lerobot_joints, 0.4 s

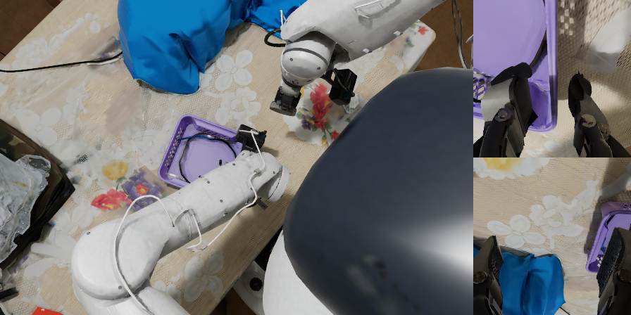R joints -111 69 101 -129 -122 -13 -31, 290 -229 196, -1 0 -100, -39 92 0, 89. L joints -4 -90 32 -103 5 39 -60, 269 -8 53, 22 8 -97, -92 -33 -23, 31. Camera 204 54 962, 10 -12 -99, -76 -65 0
{"right_j1.pos": -111.2, "right_j2.pos": 68.6, "right_j3.pos": 101.1, "right_j4.pos": -129.1, "right_j5.pos": -121.8, "right_j6.pos": -13.3, "right_j7.pos": -31.0, "right_grip.pos": 74, "left_j1.pos": -4.4, "left_j2.pos": -90.4, "left_j3.pos": 32.3, "left_j4.pos": -102.9, "left_j5.pos": 5.0, "left_j6.pos": 38.6, "left_j7.pos": -59.9, "left_grip.pos": 26}

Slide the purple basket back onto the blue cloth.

{"right_j1.pos": -111.2, "right_j2.pos": 68.6, "right_j3.pos": 101.1, "right_j4.pos": -129.1, "right_j5.pos": -121.8, "right_j6.pos": -13.3, "right_j7.pos": -31.0, "right_grip.pos": 75, "left_j1.pos": -3.6, "left_j2.pos": -90.3, "left_j3.pos": 31.9, "left_j4.pos": -102.8, "left_j5.pos": 6.2, "left_j6.pos": 38.6, "left_j7.pos": -60.8, "left_grip.pos": 0}
